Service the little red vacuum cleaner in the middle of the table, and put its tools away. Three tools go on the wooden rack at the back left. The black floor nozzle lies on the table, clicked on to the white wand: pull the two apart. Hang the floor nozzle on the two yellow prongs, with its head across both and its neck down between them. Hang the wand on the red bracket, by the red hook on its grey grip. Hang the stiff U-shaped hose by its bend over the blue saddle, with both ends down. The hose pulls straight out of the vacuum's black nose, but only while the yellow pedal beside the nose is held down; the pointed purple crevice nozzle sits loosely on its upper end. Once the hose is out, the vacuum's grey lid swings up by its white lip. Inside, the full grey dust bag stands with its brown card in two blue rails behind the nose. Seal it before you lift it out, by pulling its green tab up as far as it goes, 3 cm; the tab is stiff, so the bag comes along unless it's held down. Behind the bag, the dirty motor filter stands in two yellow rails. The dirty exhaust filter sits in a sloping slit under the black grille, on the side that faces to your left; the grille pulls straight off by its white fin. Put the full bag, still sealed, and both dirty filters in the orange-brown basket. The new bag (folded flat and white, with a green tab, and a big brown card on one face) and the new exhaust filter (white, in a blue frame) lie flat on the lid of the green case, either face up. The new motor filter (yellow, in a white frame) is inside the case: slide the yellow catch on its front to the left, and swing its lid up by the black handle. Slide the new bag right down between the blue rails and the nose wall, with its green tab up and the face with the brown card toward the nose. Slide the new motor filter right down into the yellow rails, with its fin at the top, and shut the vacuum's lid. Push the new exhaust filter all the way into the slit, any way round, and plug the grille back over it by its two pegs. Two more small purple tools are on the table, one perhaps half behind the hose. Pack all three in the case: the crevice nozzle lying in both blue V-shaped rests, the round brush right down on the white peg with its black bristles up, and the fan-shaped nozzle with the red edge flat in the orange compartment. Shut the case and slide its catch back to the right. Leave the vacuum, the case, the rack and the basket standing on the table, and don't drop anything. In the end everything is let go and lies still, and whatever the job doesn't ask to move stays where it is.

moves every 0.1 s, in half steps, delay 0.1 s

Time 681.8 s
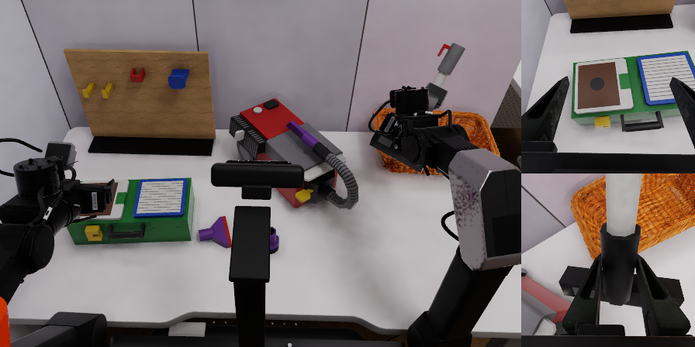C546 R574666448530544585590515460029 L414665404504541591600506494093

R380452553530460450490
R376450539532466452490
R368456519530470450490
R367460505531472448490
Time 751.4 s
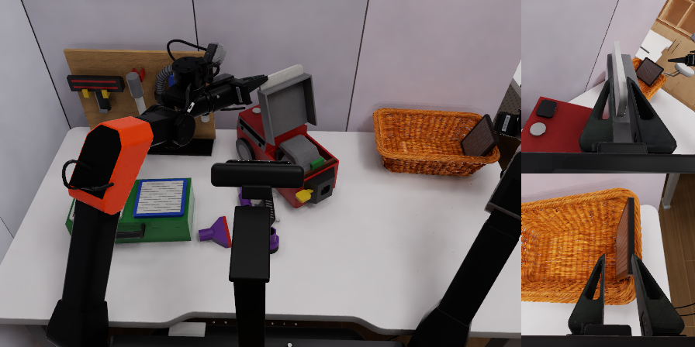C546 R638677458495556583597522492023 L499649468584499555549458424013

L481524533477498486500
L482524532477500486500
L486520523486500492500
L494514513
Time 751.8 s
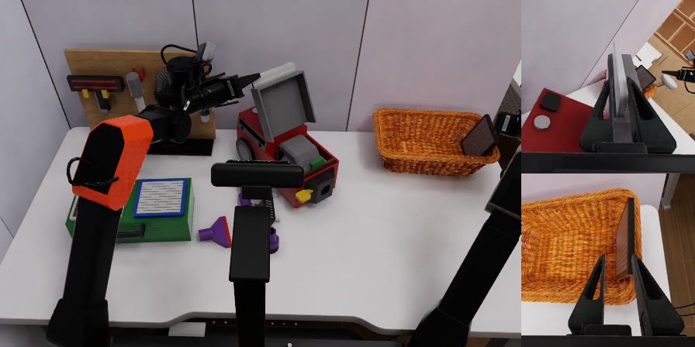C546 R638677458495556583597522492023 L496652473584498555545445430012

L499506503
hold
hold
R465504493500492500500 L483494480504500502514
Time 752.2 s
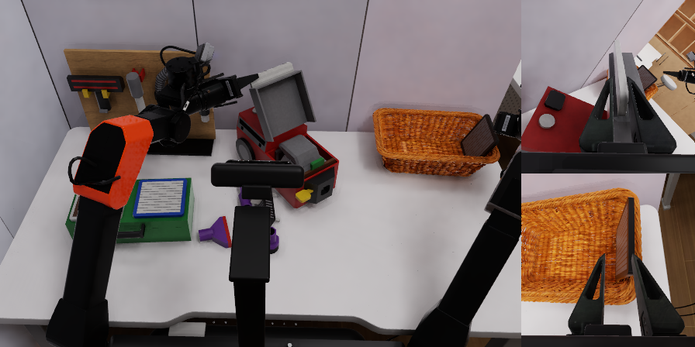C546 R638677458495556583597522492023 L496653474584499555545444430012

R430508487501486497500 L464486461510498505515
R393506472502482496510 L470496429507500512496
R368494466505476492510 L484502402503502517492
R363486458506476491511 L510526383502504529479
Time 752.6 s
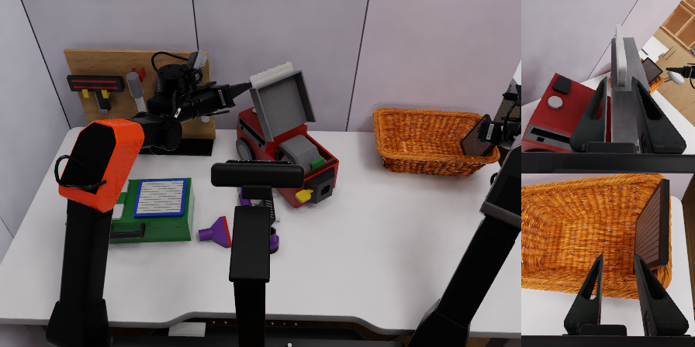C546 R622682455486556582598520503032 L491656464583505555550450429017

R365484457508476490507 L531544375502504537484
R365490457508476490510 L547552379504510545495
R365492457507478493507 L555558384506514548500
R367494456507476493509 L574568402508518554500
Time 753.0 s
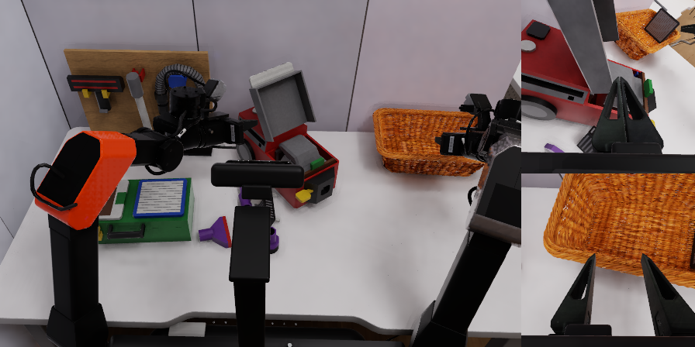C546 R597682448477554581597514519044 L498669443580529553560469426000

R368494457507476493506 L591578415509522560500
R369496456507476493507 L585564433509522553500
R369498456507476493500 L570562442508520547500
R369500456507476493500 L538536467505512527500
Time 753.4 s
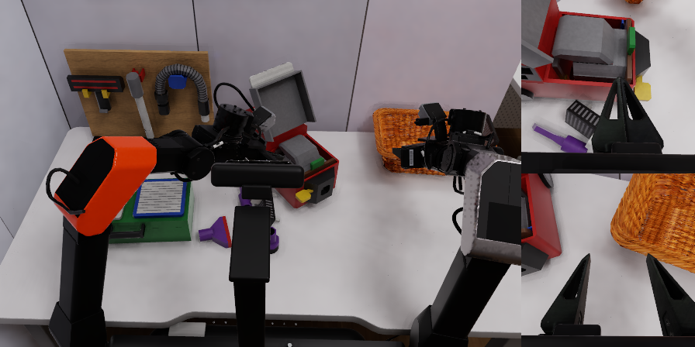C546 R572683441467552579594508534053 L511682430570554547557498418000

R370500458507476493500 L521514485501506509500
R370504458506476494500 L505502497
R373504459506476494500
R392504466504478495500
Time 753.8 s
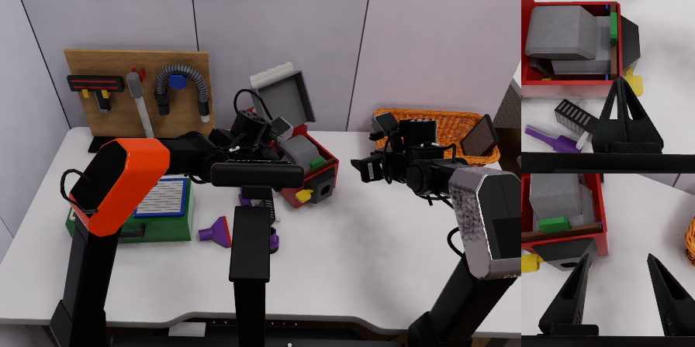C546 R545683433456550575586501550053 L514684428569557545555500416000

R413504474502484496500
R452504487501492497500
R479504492
R496504498
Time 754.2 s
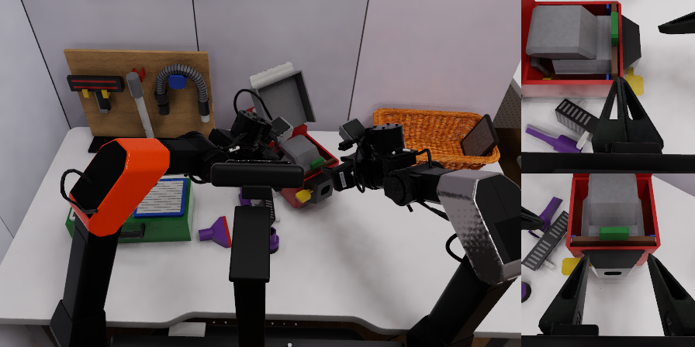C546 R536683431453549573583499555053 L514684428568557545555500417000

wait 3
R487510517 L512510509
R476518536501500502500 L526520519
R465530545498498501500 L535530526500498500500
R465536545 L536538527
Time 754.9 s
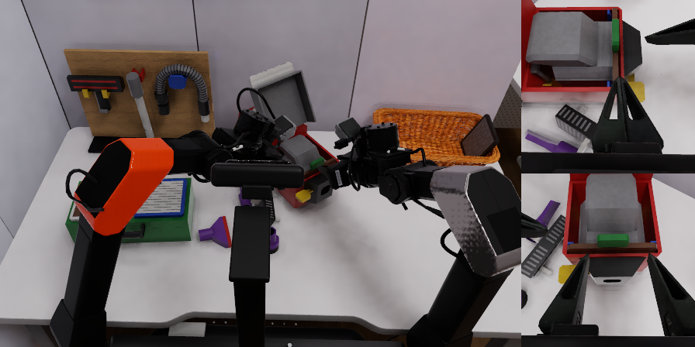C546 R533685436453549573584499555053 L517685431568557546555501417000

R469534538 L528540518
R474528530497498499500 L516540511497498502500
R484518517 L509534506
R493512504 L505526504499500498500
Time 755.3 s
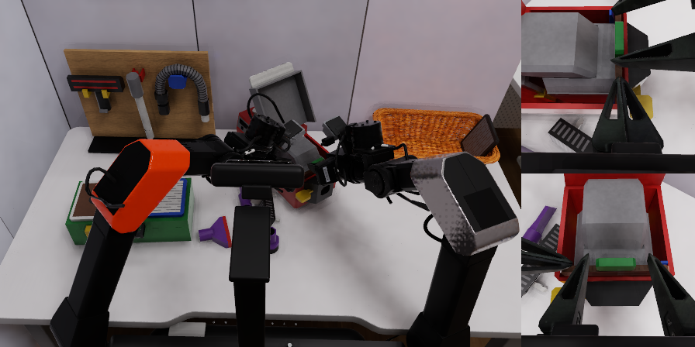C546 R529690442453550572583499555053 L521691434568557546556500417000

R497504499498498501460 L504514502
R497500499498498501460 L499512498
R497500499500500500460 L497510499
R499500498500500500465 L497510499
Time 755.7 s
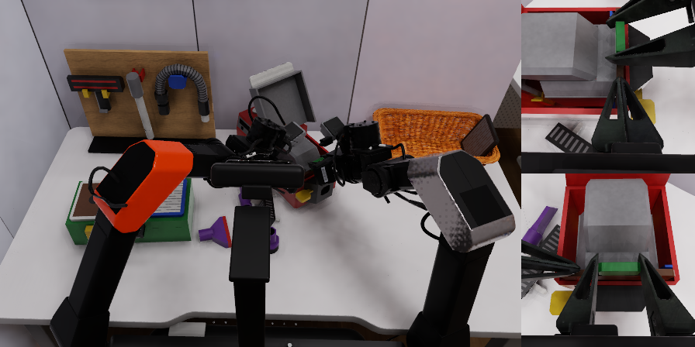C546 R529690442451550572583500556036 L522691434569555547556501417000

R500500500500500500465 L497510499
R500498500500500500465 L497510499
R500482500503500501490 L497510499
R502468499 L499510498
R502464499 L499510498
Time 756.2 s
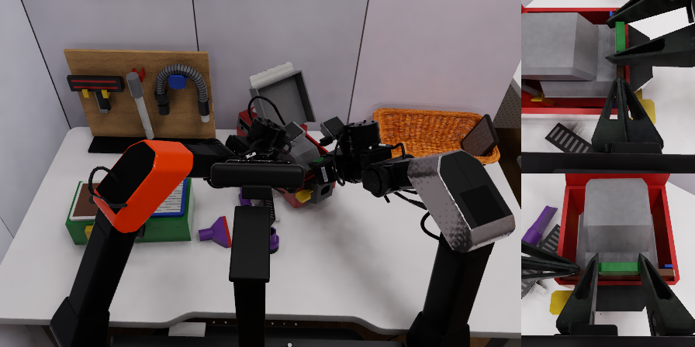C546 R529690441452552571583500556036 L522691434569555547556500417000

R500456500507500503490 L499508498
R500452500508500505490 L497508499
R500450500507500503490 L499508498
R500454500 L499508498
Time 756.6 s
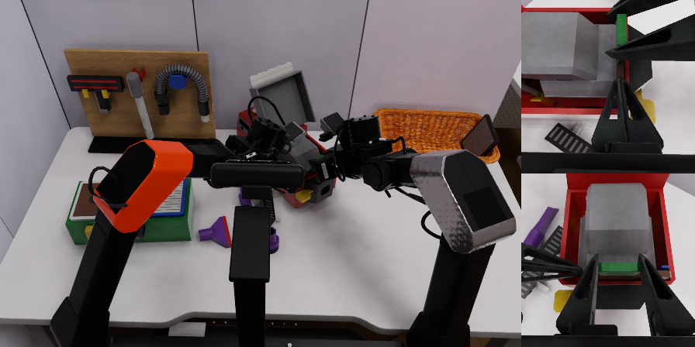C546 R529687441452552571583500556036 L522691434569555547556500417000

R500462500504500502490 L499508498
R500470500 L499508498
R500472500 L499506498
R500476500507500503490 L499506498
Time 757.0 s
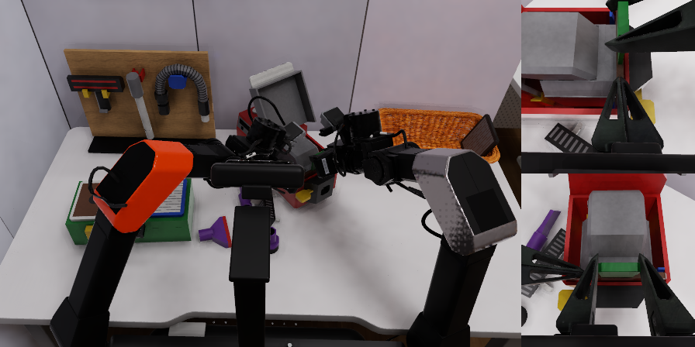C546 R529685441452553570583500556036 L522691434569555547556500417000

R500478500507500503490 L499506498
R500478500507500503490 L499506498
R500480500 L499506498
R500484500 L497506499
R498490501 L497506499
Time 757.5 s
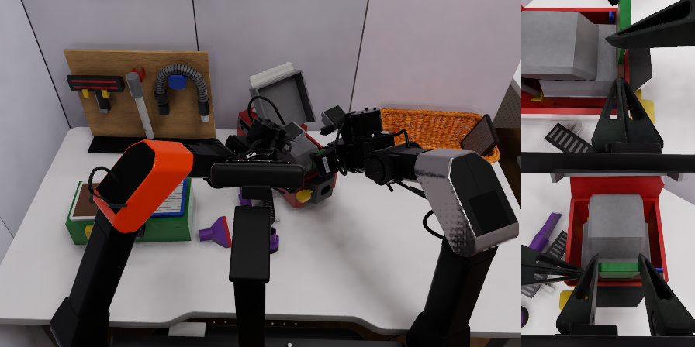C546 R529683441452551571583500556036 L522691434569555547556500417000

R498494501 L499506498
L499506498
L499506498
L499506498
L499506498
L499506498
L492474495
L486444490502500499500
L467430481
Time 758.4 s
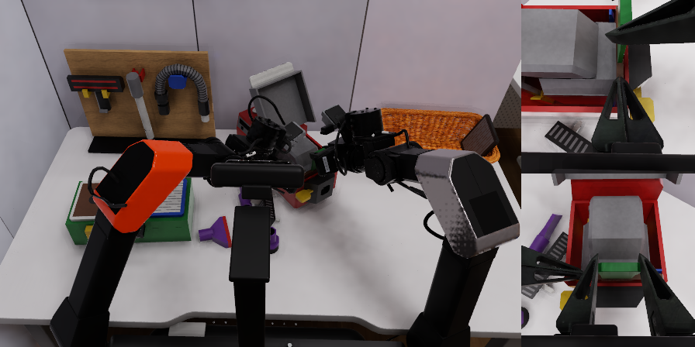C546 R529682441452551572583500556036 L519691432566560545556500417000

L456416478506498494500
R501488502 L459406479510498489500
R501486502 L467402481510500486500
R500472500 L483420492510500486500
